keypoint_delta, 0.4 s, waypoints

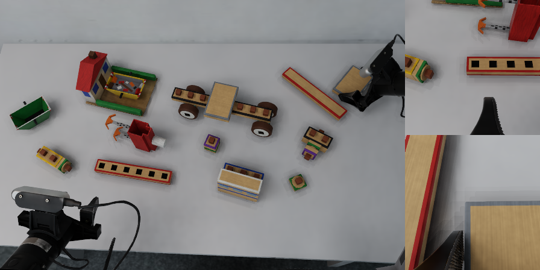R 353 834 519, -52 71 47, 66 -2 75, 99. L -277 677 175, 12 65 75, 98 2 -18, 56. Camera 849, -5 91 41, 100 6 0

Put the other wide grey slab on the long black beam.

R500500500527498531474499471 L500500500505500499496500501
